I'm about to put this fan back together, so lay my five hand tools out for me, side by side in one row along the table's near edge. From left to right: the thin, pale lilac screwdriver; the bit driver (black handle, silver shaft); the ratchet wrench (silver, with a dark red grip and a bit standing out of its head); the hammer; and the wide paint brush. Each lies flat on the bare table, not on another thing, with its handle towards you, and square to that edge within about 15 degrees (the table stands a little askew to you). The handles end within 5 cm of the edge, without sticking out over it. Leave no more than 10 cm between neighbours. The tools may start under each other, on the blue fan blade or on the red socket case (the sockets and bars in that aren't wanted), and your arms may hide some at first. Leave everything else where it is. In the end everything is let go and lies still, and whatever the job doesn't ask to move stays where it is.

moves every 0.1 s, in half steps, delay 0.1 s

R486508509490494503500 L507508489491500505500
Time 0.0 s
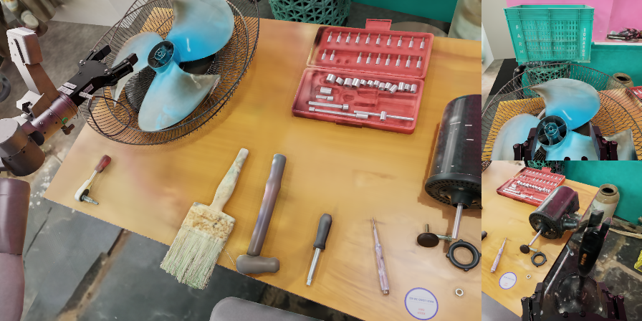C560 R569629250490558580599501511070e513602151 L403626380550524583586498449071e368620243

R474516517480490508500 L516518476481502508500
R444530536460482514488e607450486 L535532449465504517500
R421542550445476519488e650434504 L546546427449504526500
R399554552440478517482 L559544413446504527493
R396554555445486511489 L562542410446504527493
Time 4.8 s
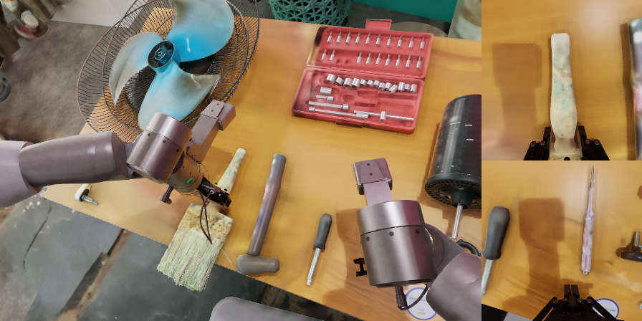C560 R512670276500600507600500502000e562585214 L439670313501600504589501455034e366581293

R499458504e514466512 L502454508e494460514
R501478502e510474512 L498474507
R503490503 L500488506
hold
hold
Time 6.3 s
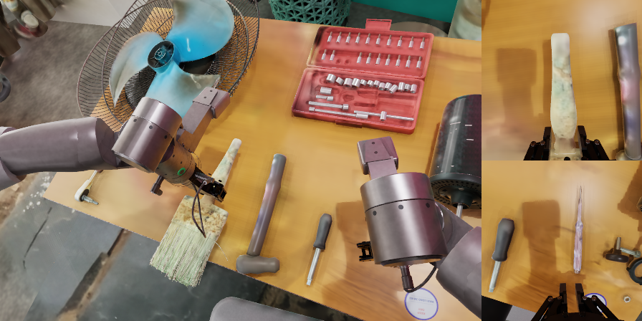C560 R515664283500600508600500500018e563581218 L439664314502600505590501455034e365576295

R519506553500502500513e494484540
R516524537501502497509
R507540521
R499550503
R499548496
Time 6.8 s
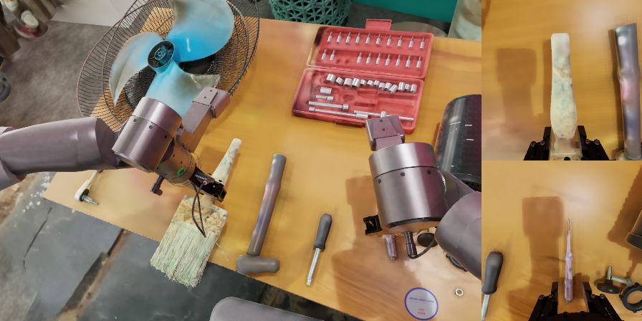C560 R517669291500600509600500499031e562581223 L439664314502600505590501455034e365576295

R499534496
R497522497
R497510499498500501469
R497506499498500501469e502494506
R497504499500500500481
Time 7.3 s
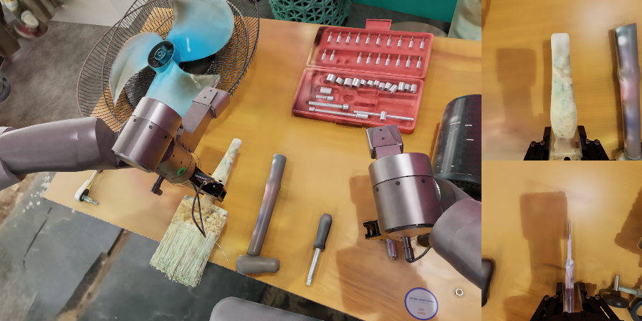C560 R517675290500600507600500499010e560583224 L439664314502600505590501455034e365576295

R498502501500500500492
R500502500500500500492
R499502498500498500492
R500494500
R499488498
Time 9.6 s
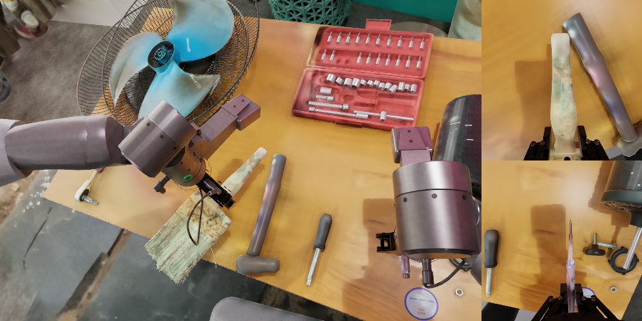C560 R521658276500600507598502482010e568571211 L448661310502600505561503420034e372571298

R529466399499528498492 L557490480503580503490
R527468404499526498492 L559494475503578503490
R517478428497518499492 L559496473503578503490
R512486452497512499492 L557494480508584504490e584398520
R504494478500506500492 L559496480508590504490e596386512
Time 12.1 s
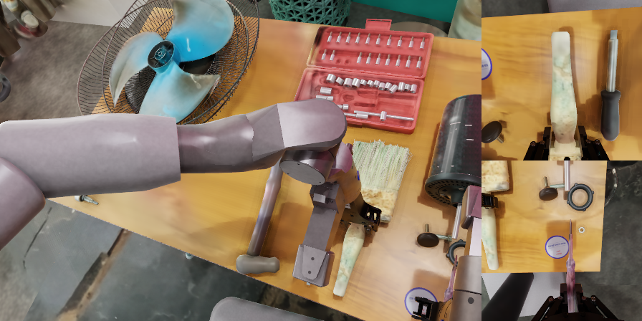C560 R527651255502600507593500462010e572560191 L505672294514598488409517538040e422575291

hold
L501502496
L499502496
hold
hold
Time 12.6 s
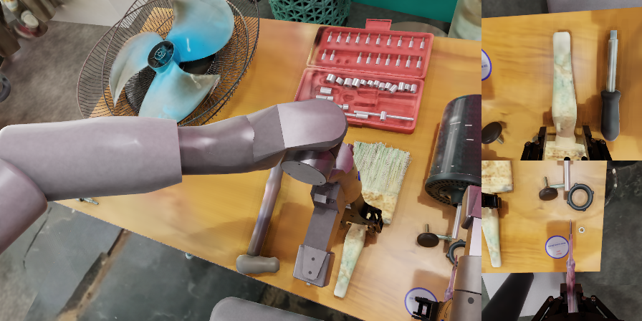C560 R527651255502600507593500462010e572560191 L505673294513598488409516538047e422576291

hold
hold
hold
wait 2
R485504507 L498490501
R471506513501500502492 L496478501
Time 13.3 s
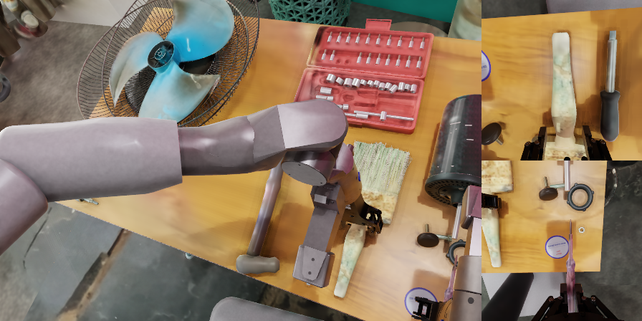C560 R527651256503600507592500462010e572562194 L505672294512599488409516539047e420575292

R438510530502500508492 L486456509
R417514543503500510492 L474442517
R398518550504498511492 L444450528496500501500e435480535
R391520553504498511492 L419466536494500502500e420486533
R388520552502498512492 L394482543492500502500
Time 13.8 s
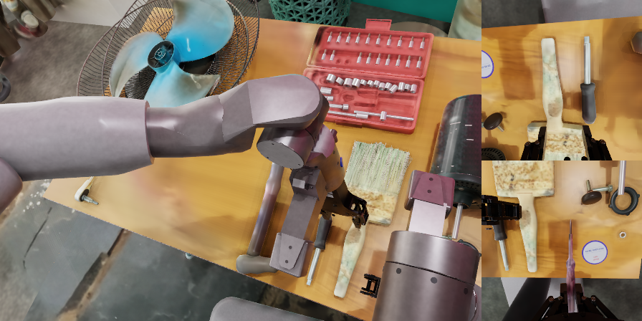C560 R507654266495599510592508461010e568572209 L494662298511598486409516539047e410571297

R388518552504498511492 L384488544493502504500
R391518553503498510492 L379494548493500504500
R390518551502498508492 L378496546493500504500
R391518553502500508492 L376496547495500506500
R388518552502500508492 L378494546497502505500
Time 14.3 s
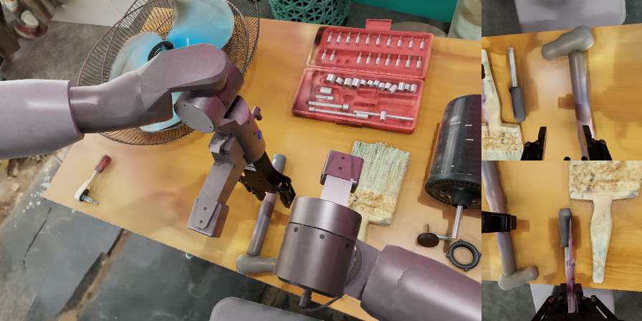C560 R480659280487598513591517462010e555586229 L464660308507598480410515540047e387567301

R390520551502498506492 L378494544497502505496
R390518549502498506492 L378494544497500505500
R390518551 L378496544499500504500
R390518551501500504492 L378496544499502504500
R388518552502500506492 L377496542
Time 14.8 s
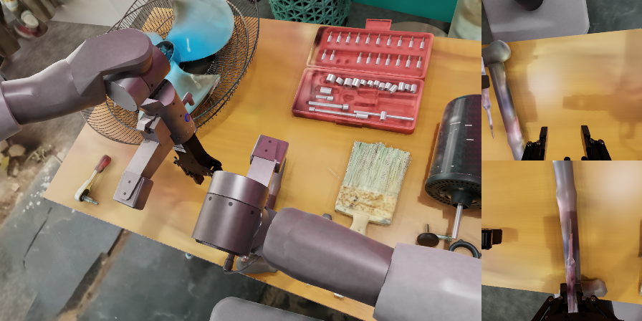C560 R453663293483597515590521463010e534594245 L434659319502597478411512543043e368563299

R390516551 L378496544501500504500
R391518547 L378496544504500505500
R389516547 L379498542504500505500
R410522541501500502492 L378498540503500503500
R430526532 L371494544504502507500e482420495
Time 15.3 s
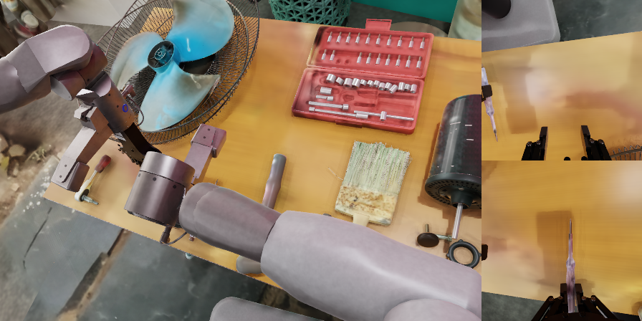C560 R427668305480597516590525463010e511596255 L405659329499598480412508546043e355559294

R465532517 L368492545507502508500
R483532505 L368494545508500506500
R496524501 L380496539508498504500
R499514498 L387496535508498504500
R497504499500500500514 L420498525e486484490
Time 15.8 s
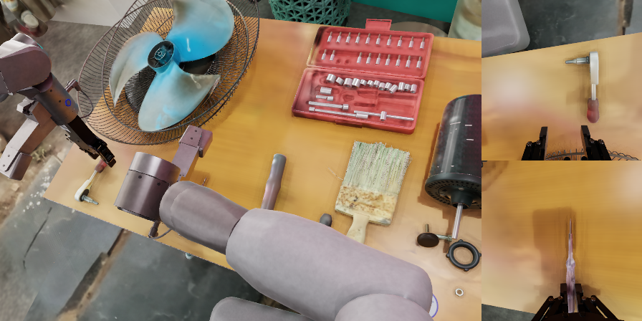C560 R423674307480597516589524462010e502597256 L374658339493599486413500550043e349550291

R497502499500500500514 L445498517504498501500e494484495
R498500501500500500511 L473498513
L494498506
hold
hold
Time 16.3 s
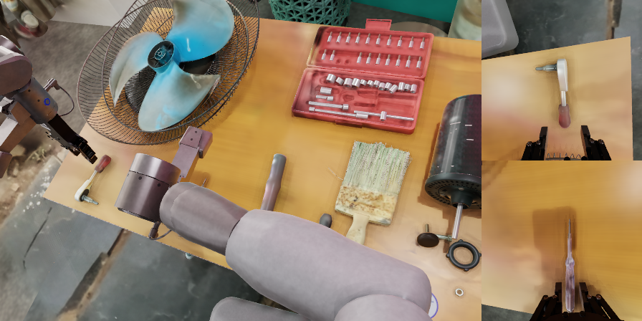C560 R423674307480597516589524462022e503597256 L367658342492599488413499549043e347549290

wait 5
R501490497 L499514498
R505480496 L497528499500496500500
R518458497500498500500 L497550497
R530444497501498497500 L497566499500496500500
R557446495504498492509 L499562496
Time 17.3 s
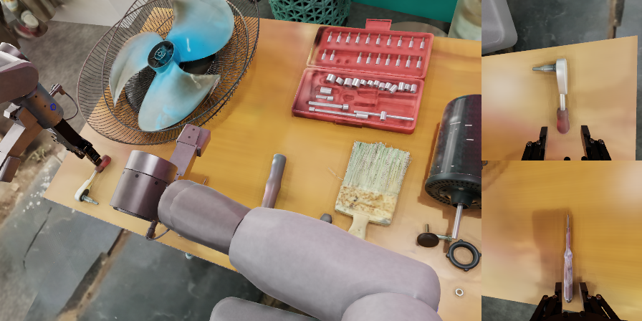C560 R425668305481597515590523464022e508595256 L367667342494599489411500546043e349552292

R579454490505496488509 L496550495
R607468488507494481516 L501530497
R617474487508492479511 L503520497
R619480484509492476512 L504510499500500500460
R616480489513494475507 L502504499498500501460
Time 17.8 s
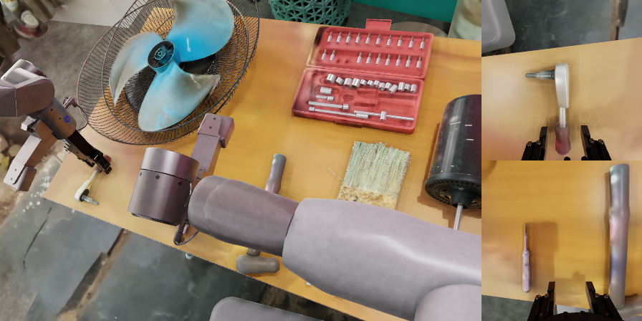C560 R449660301496598520595510469042e523588257 L366674342493599488411499546030e352557293

R584486493511496482505 L502500499500500500470
R557490495507498487500 L502500499500500500481
R527494498505498494500 L501500497500500500481
R511496501 L501500497498500501481
hold
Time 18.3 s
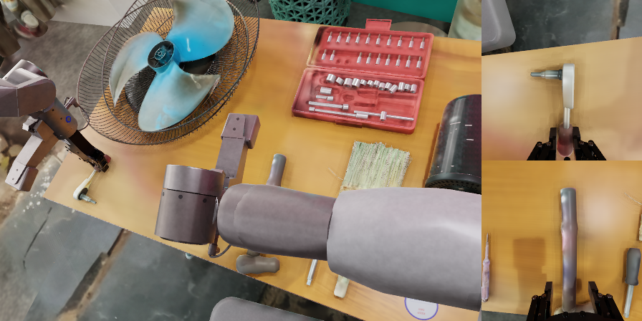C560 R462658300504597525596503472047e532579258 L367674342493599488411499546020e352557293

hold
L498494501
L498488501
L500466500
L500446500
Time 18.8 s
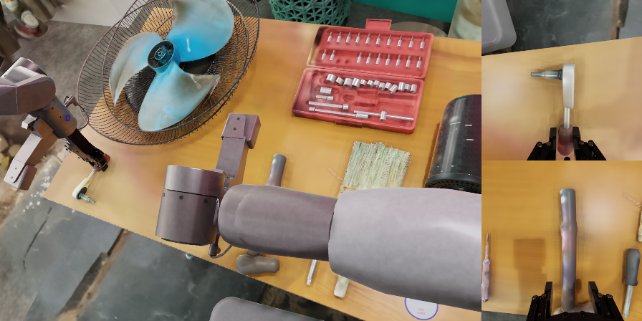C560 R462658300504597525596503472047e532578258 L367671341493599487411500546020e351555293

Re498486507 L499446503
Re499484509 L501456504
L501478502
R497500497 L501492502
hold
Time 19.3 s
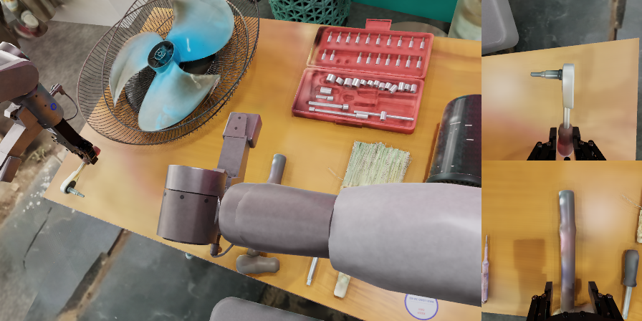C560 R462658300504597526596503472047e533577259 L367663342493599488411499546020e348551291

hold
hold
hold
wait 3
R498514501
R498528501
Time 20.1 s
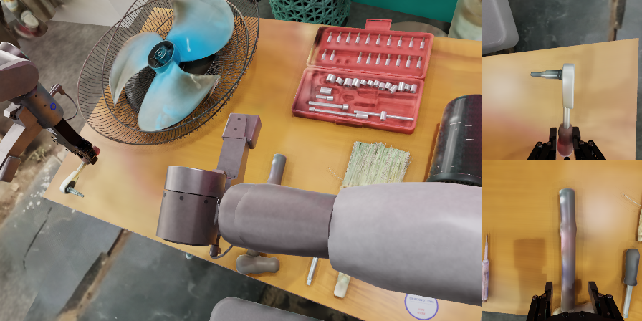C560 R462659300504597526596504472047e532578259 L367663342493599488411499546020e348551291

R502552499
R501566497
R503562495
R501550496
R501532497
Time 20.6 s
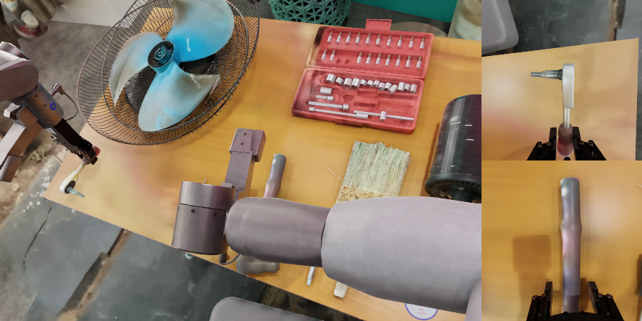C560 R461671300504597526596504472047e530582258 L367663342493599488411499546020e348551291

R501520497
R503510501499500498460
R503506501499500498460
R502502499500500500466
R502502499500500500475
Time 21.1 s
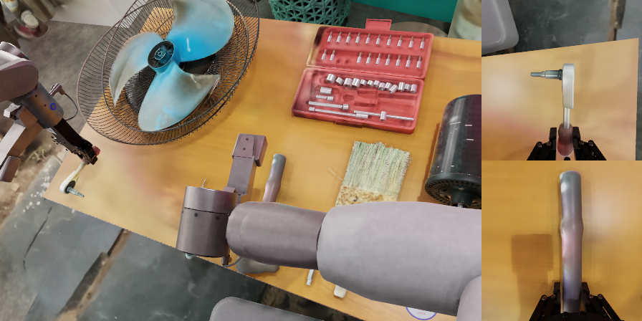C560 R461673300504597526596503472026e529583258 L367663342493599488411499546020e348551291

R502502499500500500475
R502502499500500500475
R502494499
R502488499
R502460499
R499436504
R497434511e513482502
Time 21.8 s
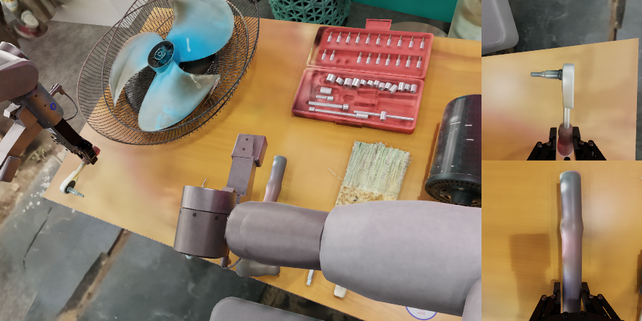C560 R462670298505597524596502472026e530582258 L367663342493599488411499546020e348551291

R499446509e509486501
R500470506
R500486506
R499494504
R499494504
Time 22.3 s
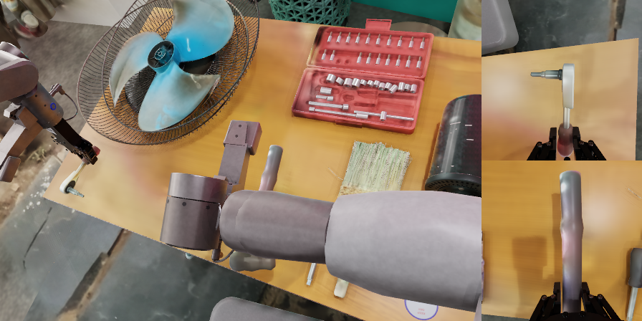C560 R462662299504597525596503472026e532579258 L367663342493599488411499546020e348551291

R499494504
R499494504
hold
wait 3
R503500501500490500490 L505502496499486498490
R503500501500480500490 L510502493499470496490
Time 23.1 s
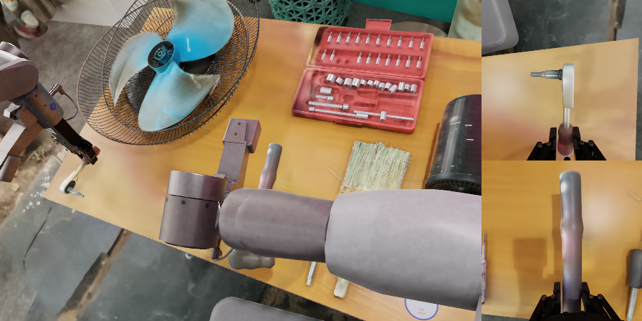C560 R461661300503597525597503475026e533578258 L367663341494599487409500542020e348551291

R508500506504458499490 L519504486496442495490
R511500507506440498490 L526506482496418493490
R518500509505432496490 L530508476497398490490
R518498511504428499490 L532508469497382490490
R521498512504426499490 L534506460495372491490e434502441
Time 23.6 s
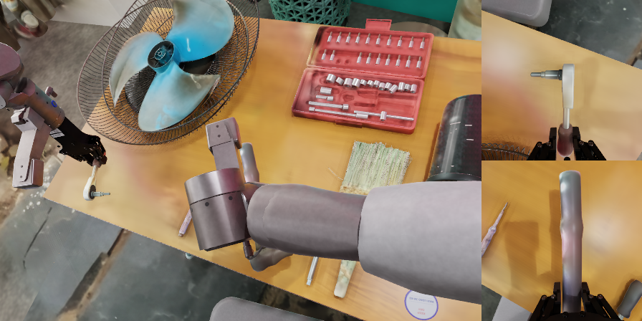C560 R462661301489596526596503529026e539571257 L374664339510599489402508484020e342552286

R523498514506426498490e535474483 L536504453494368494490e427510428
R523498514504428499490e527478485 L539500450496382493490
R523500514502430499490 L544498459500396494490
R524500518502428499490 L541498464499400498490
R526500517501426497490 L541498464498402501490
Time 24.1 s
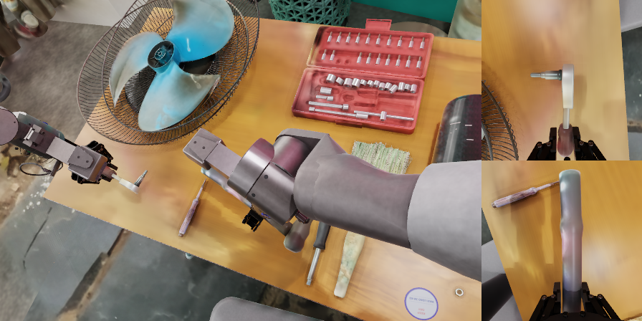C560 R465661302472595515555503583026e544562256 L383664331519598505469510406020e330553274

R526500521501424497490 L543494464498402501490
R526500521501424497490e472464523 L541494462496402501490e496528493
R526502523503426497490e469482522 L539494463492404500490e504538501
R521506521501428497490 L540494460491404499490
R521508521501426496490 L540492460489402497490
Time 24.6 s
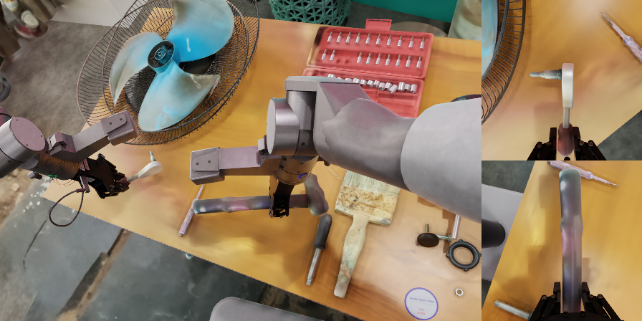C560 R470661305469595494488502599026e538554262 L392663324511598514551507414020e329558272

R522508524501426496490 L540490454485392498490e519532519
R522510524503426495490e450528522 L530492455485404498490e518526517
R520514523503426495490e450538520 L521494454484418501490e515520516
R514520517501428497490 L509496462486446502490
R512522519501428497490 L504498480492478502490
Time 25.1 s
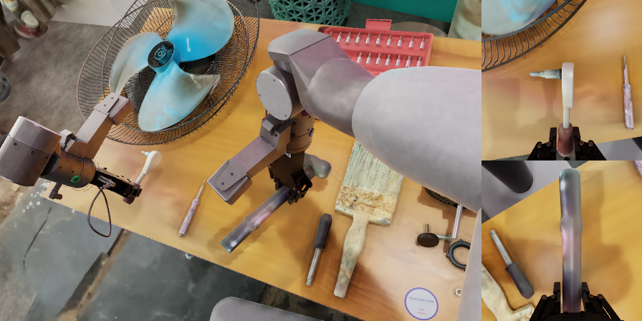C560 R475663310482596478427502568026e525558267 L398661318507599512590499456020e331562274

R515530516501442496490 L501500497
R511540515503458495490
R506542506501476497490
R500540500500492500490e480542496
R501528497e492532494
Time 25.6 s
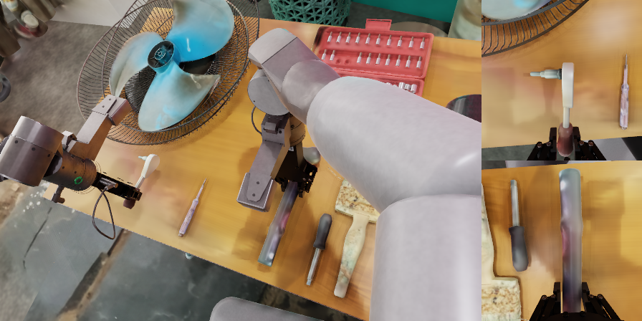C560 R478671314493597475408503540026e514565269 L398661317506599511591499458020e332563274

R496516495
R501508497500500500514
R502504499499500498514
R502502499499500498512
hold
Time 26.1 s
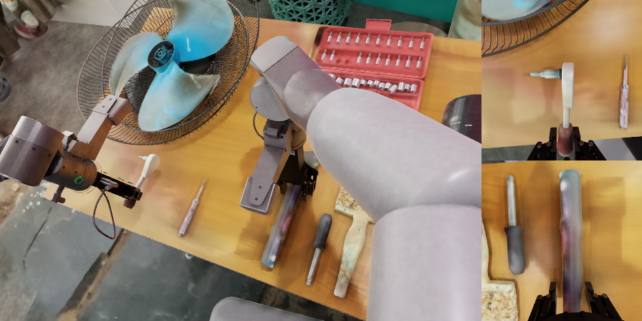C560 R478673313493597475409503540038e513568269 L399661317506599511591499458020e332563275

R501504497
R501504497
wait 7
R500490500 L514502491
R500480500 L529504485
R503458495 L565508467
R506442492 L589510456
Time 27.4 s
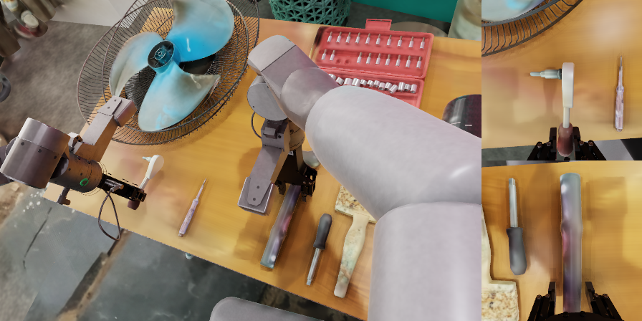C560 R478670312493597475408504540038e517564268 L404662315505599512591500459020e336565278

R522444468504496501500 L609512445
R534452448510494499500 L612514442
R548466424514492498500 L613514440
R549476416518492497500 L611514440
R537484430512494498500 L610514443
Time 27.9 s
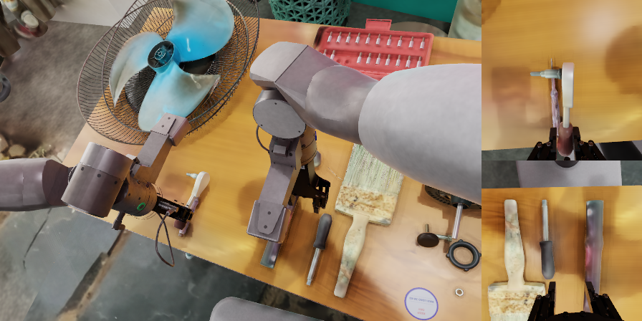C560 R486661299496599485407502537038e533551264 L431665302506599512591500458020e353575289

R522486451508496500500e558492463 L609516445
R511492480506498500500e535506477 L590522453
R499498490 L570530462
R497498497 L537534478
L515532489e527504506
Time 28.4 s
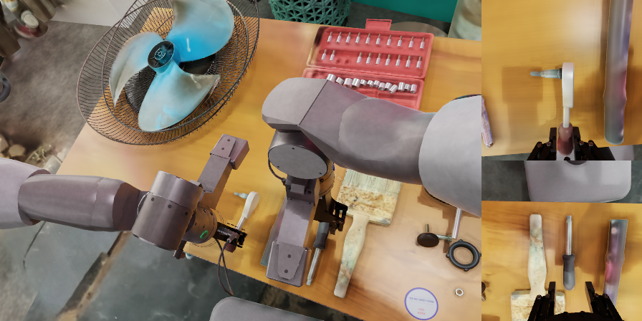C560 R489659293497599489406501534038e543548259 L451670292506599512590499457020e371583294

L501524497e513492508
L500512500
L500504500500500500514
L500502500500500500514
L500500500500500500512
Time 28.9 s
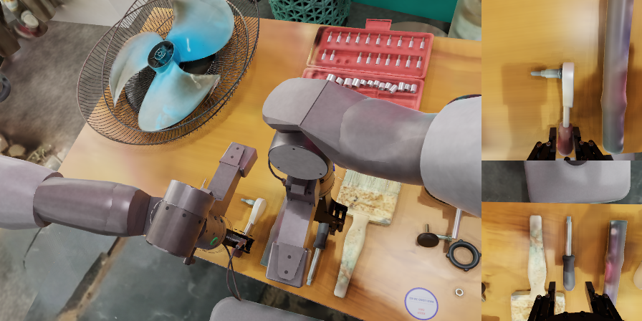C560 R489659293497599489406501535038e543549258 L451673292506599511591500458030e374583294

hold
hold
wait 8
R500514500 L500490500
R500528500 L500480500
R501552497 L493458504
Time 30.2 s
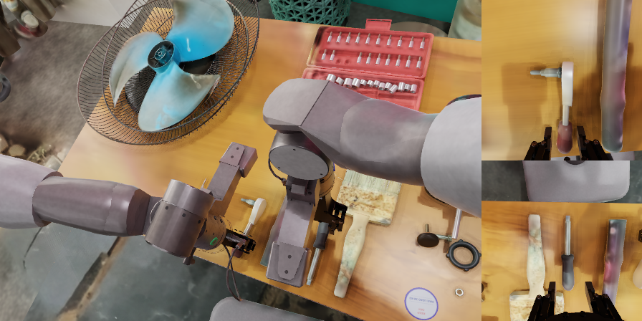C560 R489661293496599489406500535038e542550259 L451672292506599511590499457032e372582295

R501566496 L486442509
R500562494 L460442519
R500550494e494546500 L435450527e430446499
R499532496e499536496 L404464536e407440485
R498522494 L392470542
